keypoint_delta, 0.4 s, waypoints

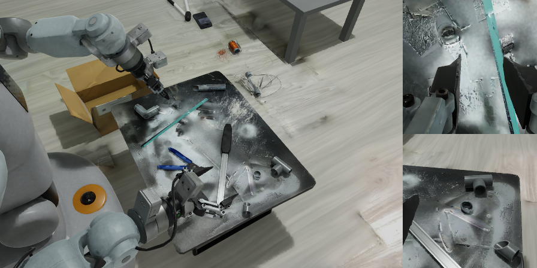R 58 677 402, 76 26 59, 61 1 -79, 92. L -118 731 755, 41 90 17, 54 -8 -84, 31. Camera 1096, 0 78 63, 100 0 0

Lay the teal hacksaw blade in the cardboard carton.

L583556496409530470398521449
